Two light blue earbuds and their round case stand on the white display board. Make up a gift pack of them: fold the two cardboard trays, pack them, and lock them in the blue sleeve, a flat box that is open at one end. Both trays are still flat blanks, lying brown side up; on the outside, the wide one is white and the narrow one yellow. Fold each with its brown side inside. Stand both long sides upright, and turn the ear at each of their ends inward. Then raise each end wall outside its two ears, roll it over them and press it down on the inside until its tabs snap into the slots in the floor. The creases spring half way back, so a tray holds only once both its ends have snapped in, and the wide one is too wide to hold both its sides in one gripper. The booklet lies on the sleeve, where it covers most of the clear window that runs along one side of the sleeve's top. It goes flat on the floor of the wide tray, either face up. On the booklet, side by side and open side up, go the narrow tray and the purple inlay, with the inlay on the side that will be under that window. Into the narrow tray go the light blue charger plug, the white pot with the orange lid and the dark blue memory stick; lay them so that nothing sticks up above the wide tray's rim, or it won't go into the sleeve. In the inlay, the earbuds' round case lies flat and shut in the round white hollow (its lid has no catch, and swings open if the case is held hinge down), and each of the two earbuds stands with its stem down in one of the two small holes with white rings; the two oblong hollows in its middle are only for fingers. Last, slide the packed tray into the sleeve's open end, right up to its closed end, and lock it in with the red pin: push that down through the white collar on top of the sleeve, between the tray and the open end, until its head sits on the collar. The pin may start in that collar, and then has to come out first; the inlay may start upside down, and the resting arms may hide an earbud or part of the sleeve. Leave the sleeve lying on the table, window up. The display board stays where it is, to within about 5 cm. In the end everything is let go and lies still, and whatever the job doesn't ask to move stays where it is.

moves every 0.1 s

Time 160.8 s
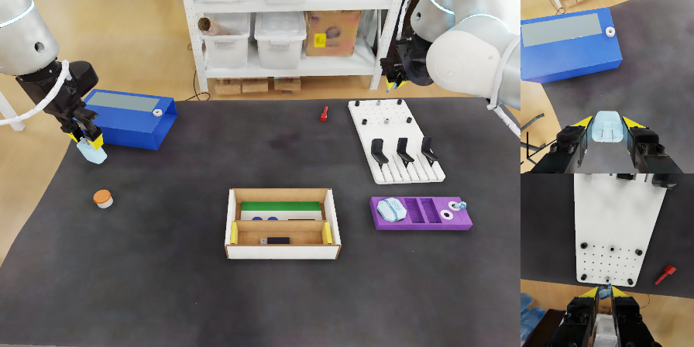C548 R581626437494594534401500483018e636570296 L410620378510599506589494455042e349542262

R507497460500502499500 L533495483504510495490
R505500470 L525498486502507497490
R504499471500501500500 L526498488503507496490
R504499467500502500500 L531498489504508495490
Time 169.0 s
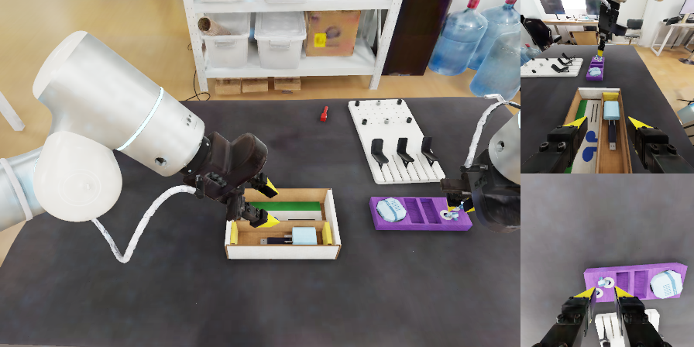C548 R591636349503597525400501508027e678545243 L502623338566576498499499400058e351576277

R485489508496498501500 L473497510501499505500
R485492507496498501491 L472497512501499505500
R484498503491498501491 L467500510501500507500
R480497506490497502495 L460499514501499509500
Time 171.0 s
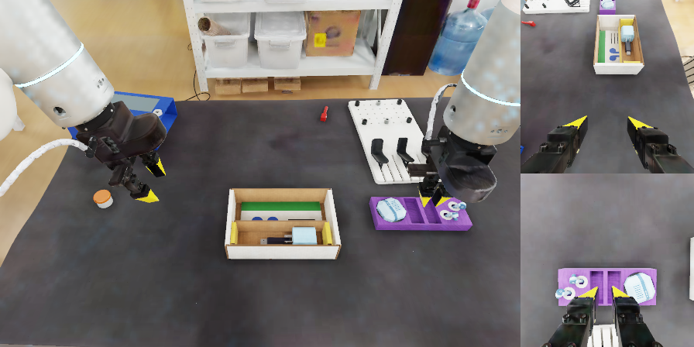C548 R580636351500600500400500501018e670551262 L445626353529596499498499400058e344549260

L474498510501499506500
L474497509501499506500
L469498509500500507500
L461498513500499508500
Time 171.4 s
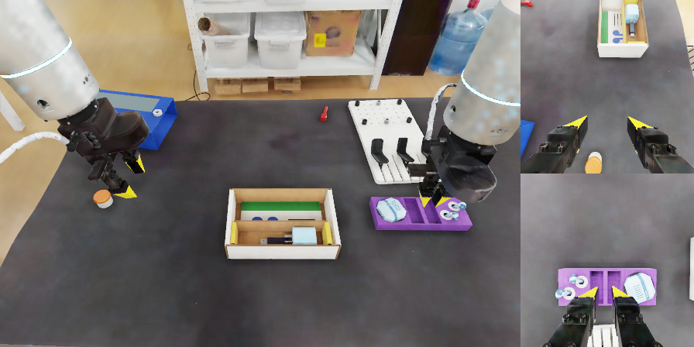C548 R580636351500600500400500501018e670551262 L434626356520598499498499400058e344545259

L474497510501499505500
L475498509501499505500
L469501509501500507500
L465501511501499508500
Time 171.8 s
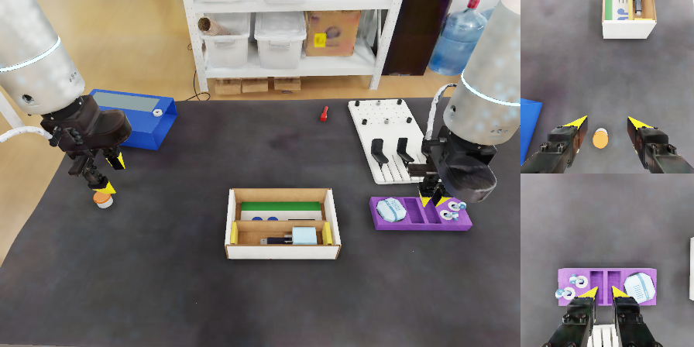C548 R580636351500600500400500501018e670551262 L425627359513599499498500400058e344543258

L475499509501499506500
L483503507500499504500
L486508505500500504500
L488511504500500504500
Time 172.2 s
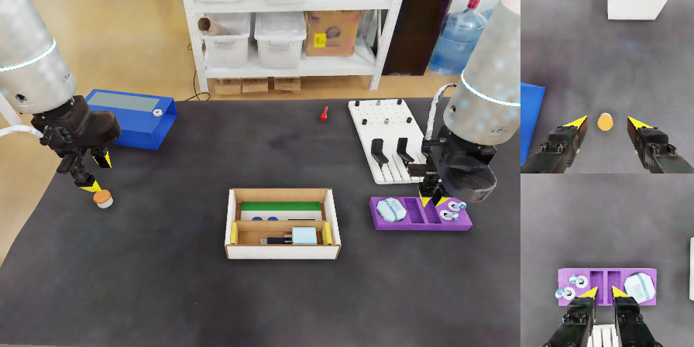C548 R580636351500600500400500501018e670551262 L416628362506600500499500400058e345542257

L491509502500500503500
L494506502500500502500
L494505502500500502500
L495504502
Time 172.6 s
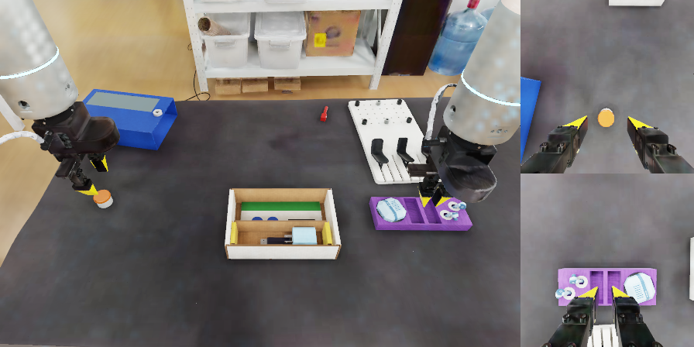C548 R580636351500600500400500501018e670551262 L413632362503600500499500400058e345543258

L496504502500500502500
L496503502
L497503502
L497503502501500502500
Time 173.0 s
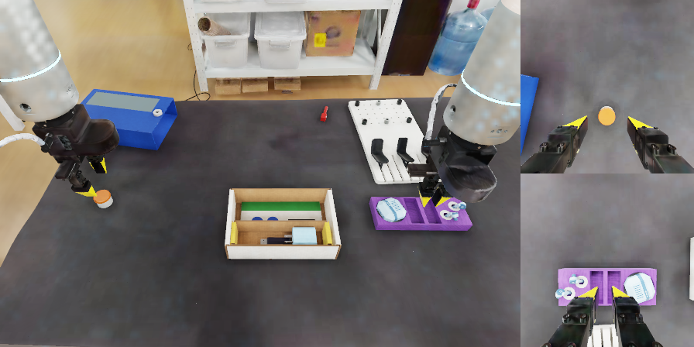C548 R580636351500600500400500501018e670551262 L412633362501600500499500400058e345544258

L497502502
hold
L502498501
L502498501
L501499500
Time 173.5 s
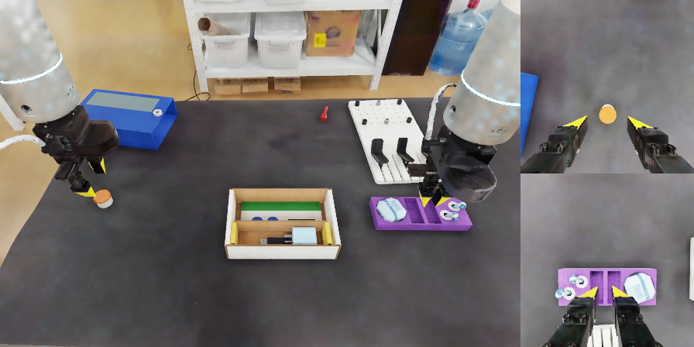C548 R580636351500600500400500501018e670551262 L411634363500600500499500400058e345544259

L501499500
hold
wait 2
L499509500
L499516500
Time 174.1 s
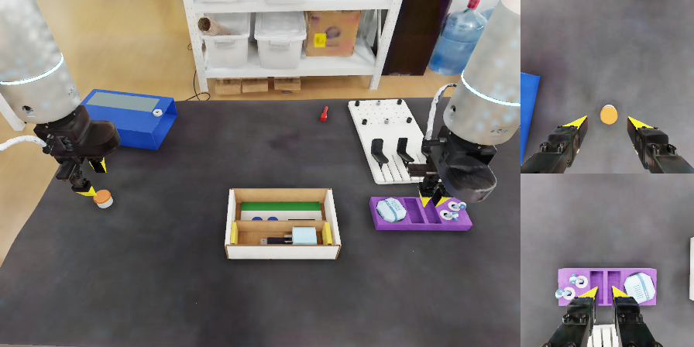C548 R580636351500600500400500501018e670551262 L411634363499600501499501400058e345544259

L499520498
L500515497
L500512498499500499492
L500511500499500499492
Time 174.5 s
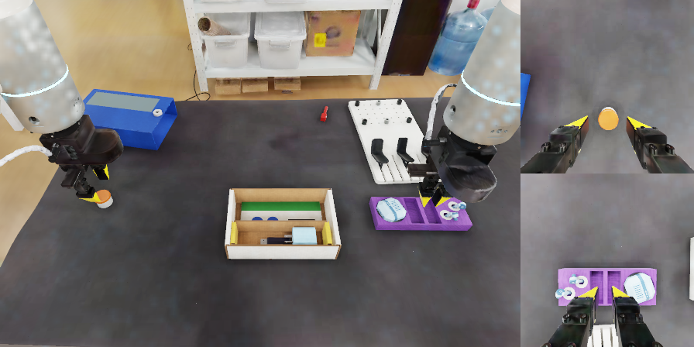C548 R580636351500600500400500501018e670551262 L411639363500600501499501400055e344546259

L499512499499500500495
L499511499
L500508500
L500508500
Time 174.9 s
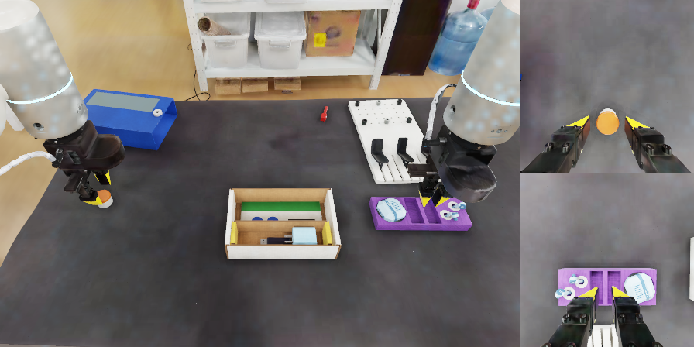C548 R580636351500600500400500501018e670551262 L411643363499600500499500400050e344548260

L499508500
L499508500
L499506500
L499504500500499500476
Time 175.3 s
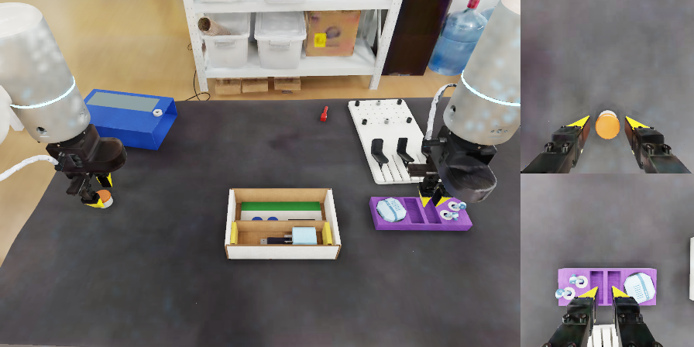C548 R580636351500600500400500501018e670551262 L411645363499600500499500400045e344549261

L499502500500499500476
L499502499500500499486
L499502499500500499492
L499502499499500500492
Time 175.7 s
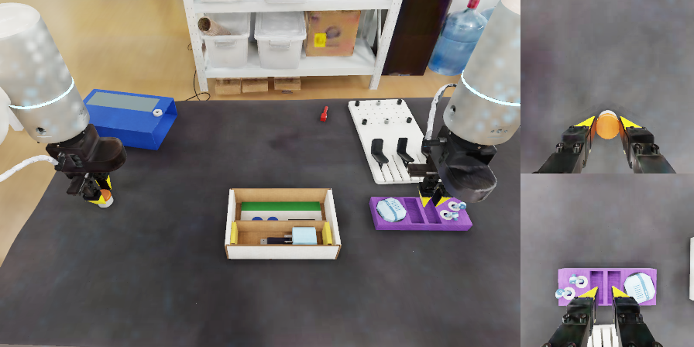C548 R580636351500600500400500501018e670551262 L411645363500600501500501400034e344549260

L499502499499500500492
L499502499
hold
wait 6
L499484499
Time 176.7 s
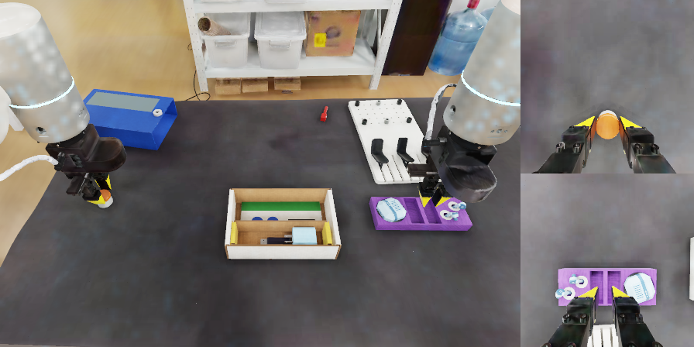C548 R580636351500600500400500501018e670551262 L411645363500600500500500400034e344549261

L499467499
L511452499
L523446498
L534461495
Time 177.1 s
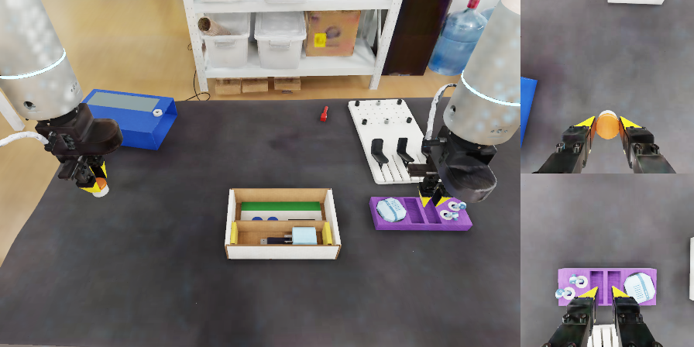C548 R580636351500600500400500501018e670551262 L415630361500600499501499400034e346542259

L538478492
L540491488
L528496491
L529497491
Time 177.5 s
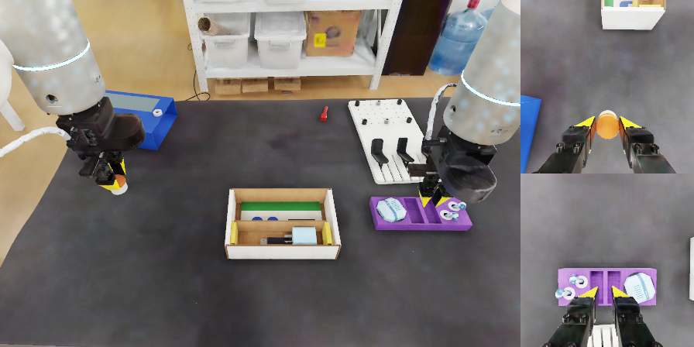C548 R580636351500600500400500501018e670551262 L427626357500600500501500400034e349540262

L532498490
L540499487
L529499491
L529499491
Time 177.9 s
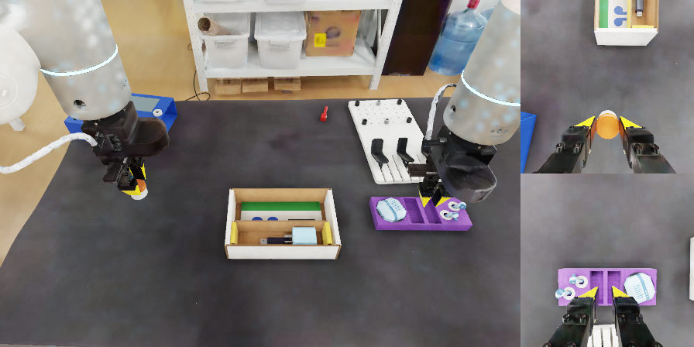C548 R580636351500600500400500501018e670551262 L437626354500600500500500400034e351541265

L532500490
L540500486
L529499490
L529499490
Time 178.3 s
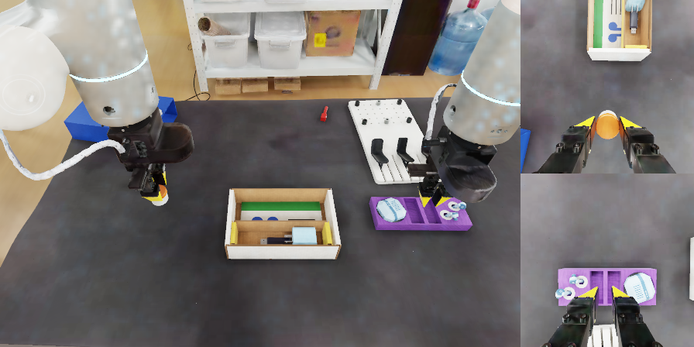C548 R580636351500600500400500501018e670551262 L449626350500600500500500400034e355542270

L532499490
L540499487
L529499490
L529499490
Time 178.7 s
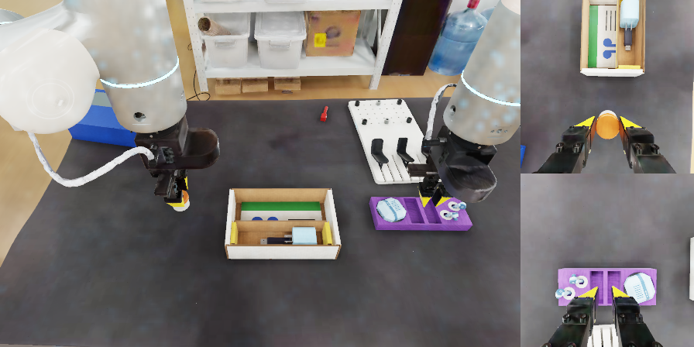C548 R580636351500600500400500501018e670551262 L460626347500600500500500400034e359543274

L532500489
L540499487
L529499491
L529499491
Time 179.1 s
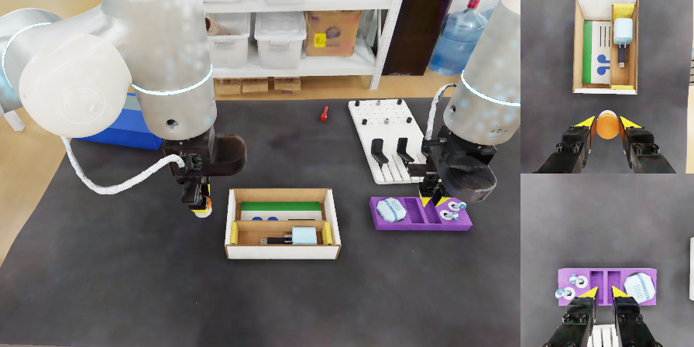C548 R580636351500600500400500501018e670551262 L470626343500600500500500400034e363544279

L532500490
L536500488
L529499490
L523502493
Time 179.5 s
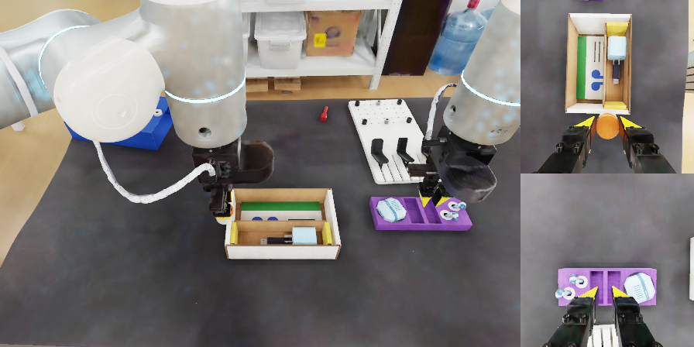C548 R580636351500600500400500501018e670551262 L481626339500600500500500400034e370545284

L519505495
L517506494
L515504495
L513503497
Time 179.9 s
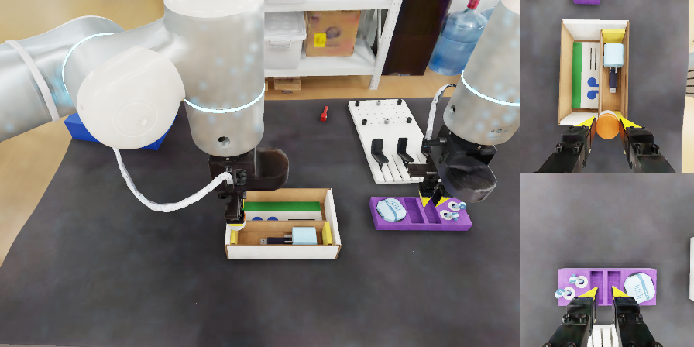C548 R580636351500600500400500501018e670551262 L486629337500600500500500400034e373547287

L511502498
L509502498
L508501498
L507501499
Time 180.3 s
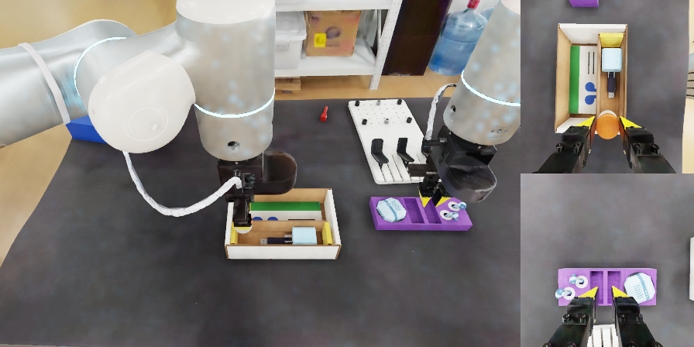C548 R580636351500600500400500501018e670551262 L489630336500600500500500400034e375548288

L507501499
L507501499
L505501499
L503500500
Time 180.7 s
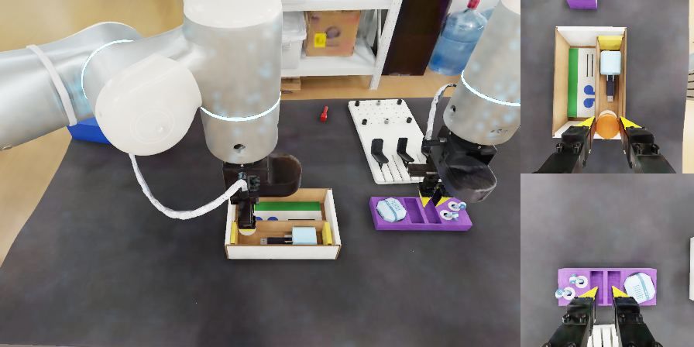C548 R580636351500600500400500501018e670551262 L491630336500600500499500400034e376548289

hold
L502499501
L502499501
hold
hold
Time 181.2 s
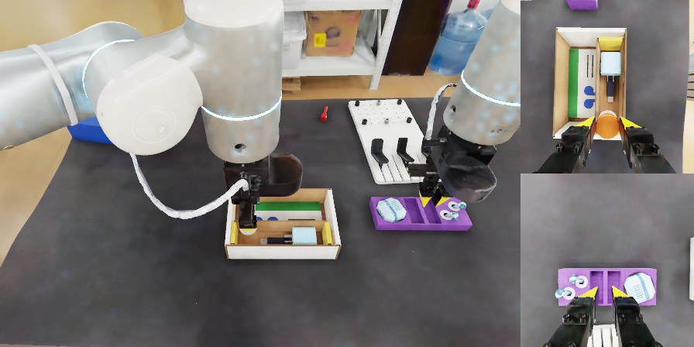C548 R580636351500600500400500501018e670551262 L491630336500600500500500400034e376548289

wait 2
R500509500 L500504500
R500516500 L499508500
R500520497499501500500 L499510499
R500519496 L499510498
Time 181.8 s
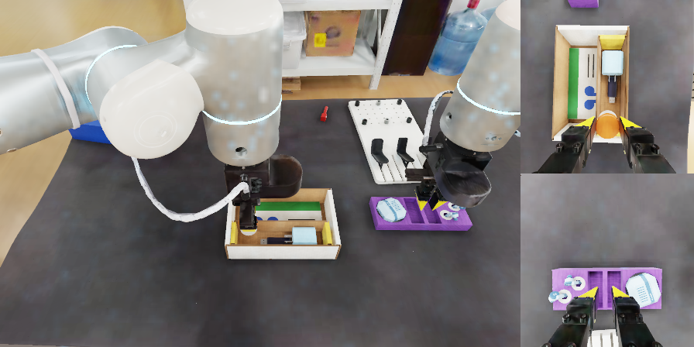C548 R580641352500600501400500502018e670553262 L491632337500600500500500400034e376549289

R500514497 L499508498
R500511498 L499508498
R500509498 L499508499
R500507499 L499508498
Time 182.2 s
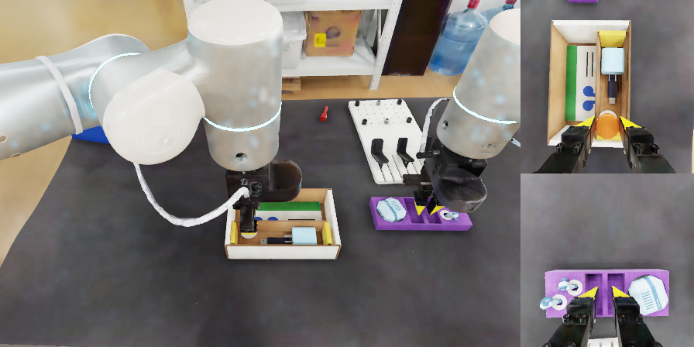C548 R580644352500600500400500502018e670554263 L491634337500600500500500400034e376550290

R500507499 L499508498
R500507499 L499508498
R500507499 L499508498
R500506498 L499506498
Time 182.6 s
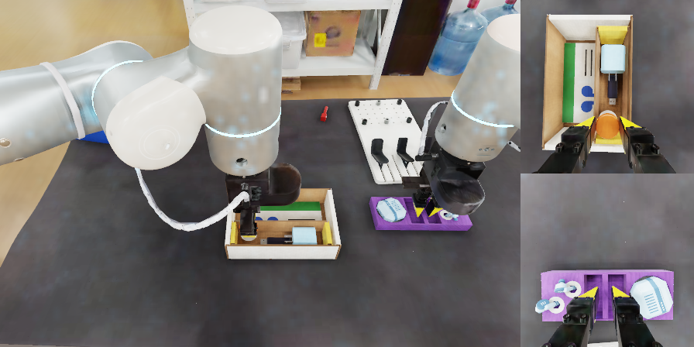C548 R580646352500600500400500502018e670555263 L491637337500600500500500400034e376551290

R499504498500500500481 L499504498500500500514
R499503499500500500481 L499502499500500500506
R500502499500500500493 L499501498
R500502499500500500493
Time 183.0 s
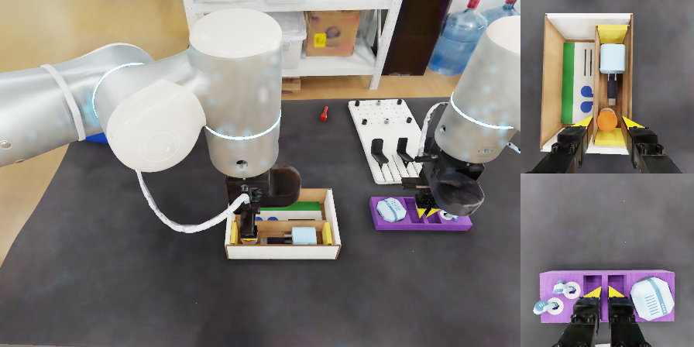C548 R580646352500600501400500502008e670555263 L491637337500600500500500400041e376551290

R500502499500500500493
R500502499
R500502499
R500502499
R500502499
R500502499
R500502499
R500502499
R500502499
R500502499
R500502499
R500485499 L500483500
R500467499 L500465500
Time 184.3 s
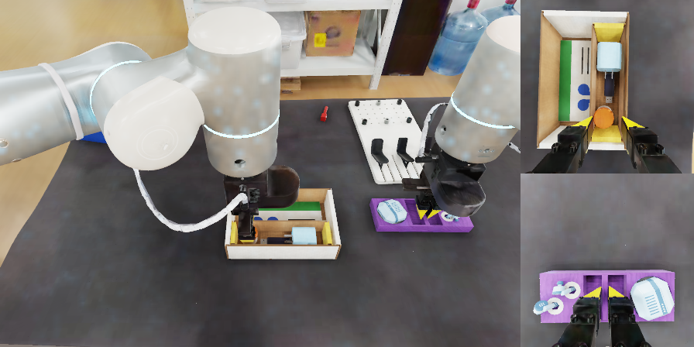C548 R580644350500600499400500502008e670554263 L490635335500600498500498400040e375550289

R491448503503500500493 L492457519503497495505
R482437507506500501493 L482458536505494489505
R470453505506500502493 L471477542504492489500
R465471504505500502493 L466493540503491492500
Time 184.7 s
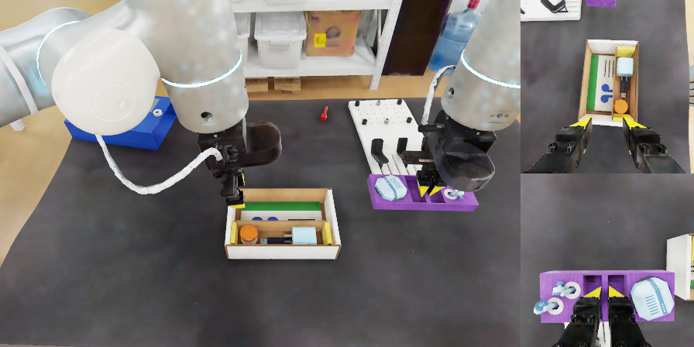C548 R573627351499600504400499503008e668548263 L485622346512599504505503400045e368547284

R463485501504499501493 L470501535502493492500
R472491500503498500493 L479501524501495494500
R471496499502498500493 L478501524501495495500
R466499499502500501493 L479499528502495493500
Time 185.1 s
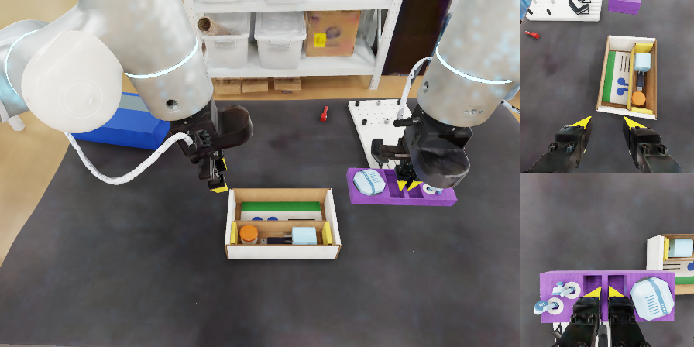C548 R561624352498600508400498503008e664549268 L478622356520598507511504401045e361550280

R460500499503499501493 L475499534502494492500
R470500500 L478502526501495494500
R470500499502498501493 L479502525501494494500
R467500500502500501493 L479500528502495493500
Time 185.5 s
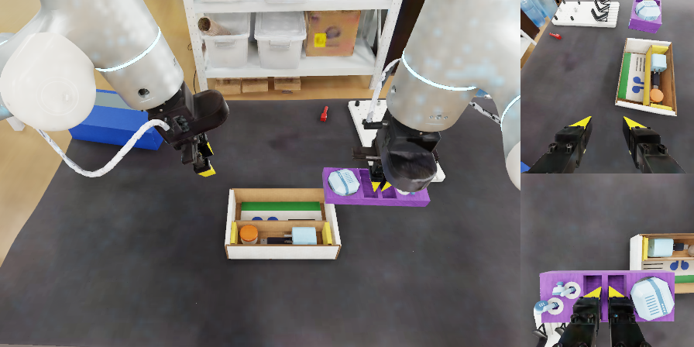C548 R549624352497599511400497503008e659550274 L471622366529595510518505402045e356554277

R461500499503499501493 L474500533502494492500
R470500499 L479501525501495494500
R470500499502499500493 L479502525501495494500
R466500501503500501493 L480500529502495493500
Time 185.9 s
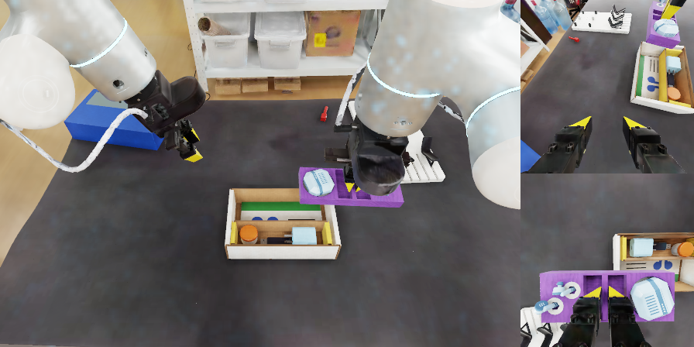C548 R537624352496599514400496503008e653551281 L463622375536592514524506403045e353558275

R460500500503499501493 L476501534502494492500
R471500499 L481502524501495494500
R471500499502499500493 L481502524501495494500
R467499501503500501493 L481500528502495493500
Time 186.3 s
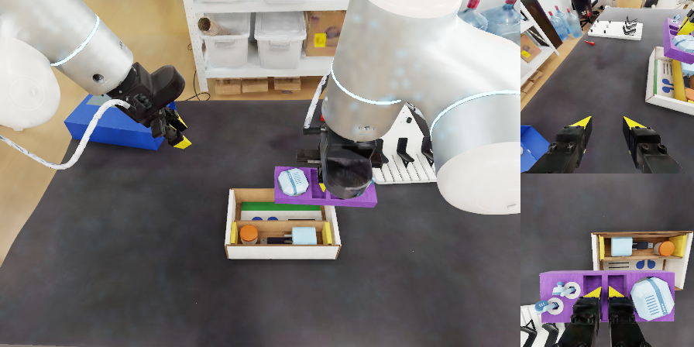C548 R526624352495598518400495503008e645552286 L456621385543588519530506405045e350563275

R460500499503499501493 L476501534502494492500
R470501499 L481503525502495494500
R472505499502499500493 L481503524502495493500
R470509501503499501493 L481500527502495492500
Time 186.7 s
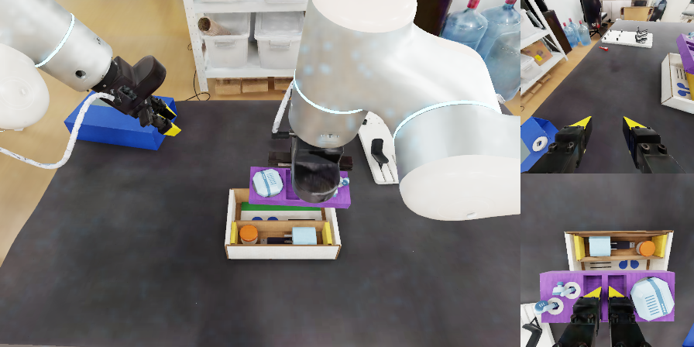C548 R514625352494598521400494502008e638554292 L449621395550583524536505407045e349569274

R465513499 L475501533501494492500
R475511498501499500493 L481502525501495494500
R487505500 L482501525502495494500
R496500501 L481501528502496493500
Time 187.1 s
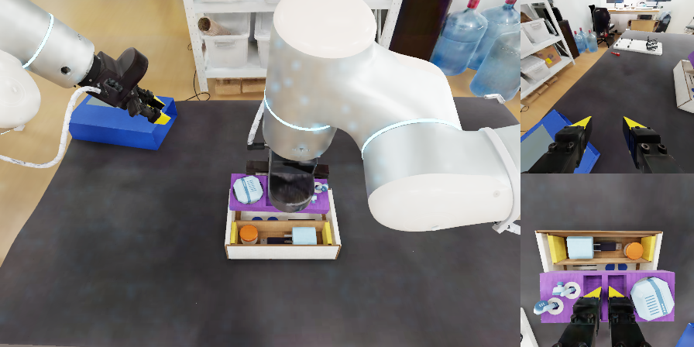C548 R506628351494597522400494501008e632555295 L442621404555579528541504409045e349575275

R499498502 L478501532502495492500
R499498501 L481502526501495493500
L486505520501496494500
L489505518501496495500
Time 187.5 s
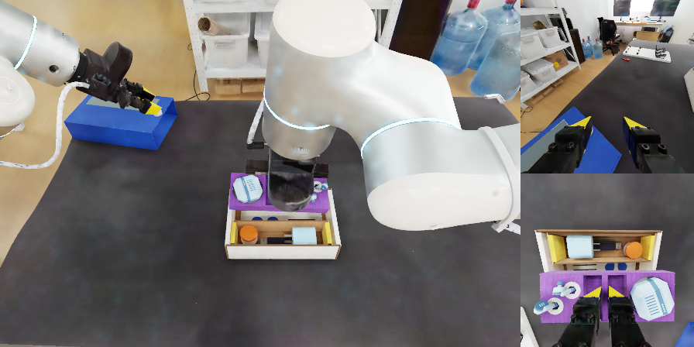C548 R506628351494597522400494501008e632555295 L435622413560573533546502411045e350581276

L489506516501496495500
L491505514501497496500
L493505511501498497500
L494503509
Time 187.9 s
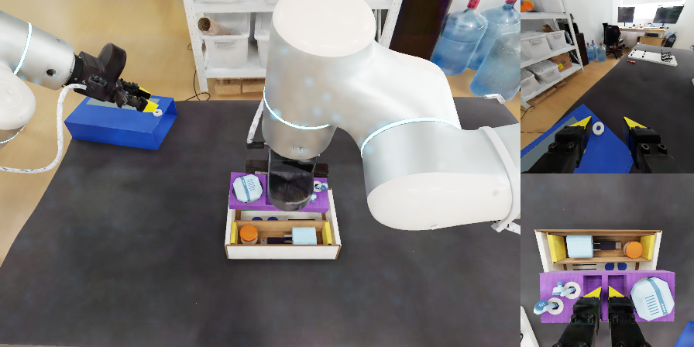C548 R506628352494597523400493501008e632555295 L432624418562570536549501413045e351585277

L495502508501499498500
L496501507
L497502506500498498500
L497502506
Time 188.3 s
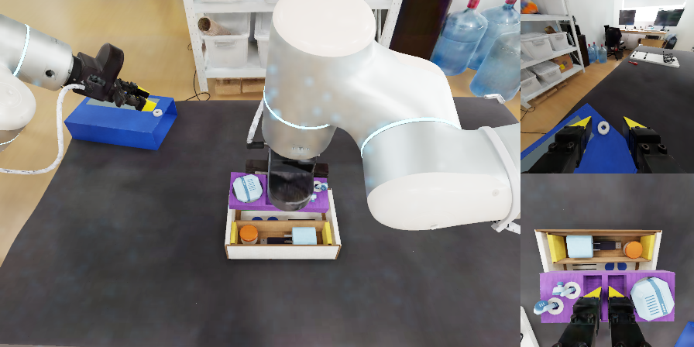C548 R506628352494597523400493501008e632555295 L430624420563568537550500413045e351587278

L496502506501499498500
L497501505
L498501504
L499500502
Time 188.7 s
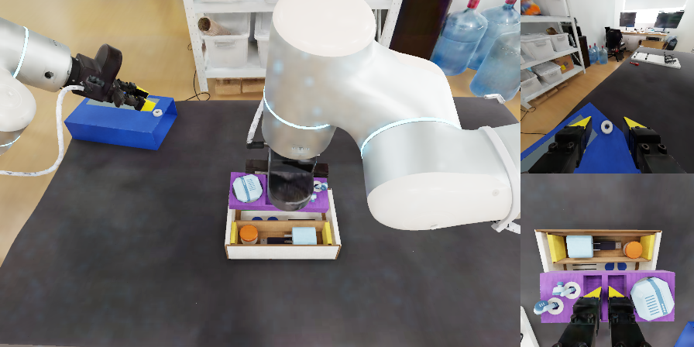C548 R506628352494597523400493501008e632555295 L429625421564567537550500414045e352588278

L500499502
L500499501
L500499501
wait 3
R501506500 L507504505
R502513500 L513508509
R503518499 L513519507499500500489
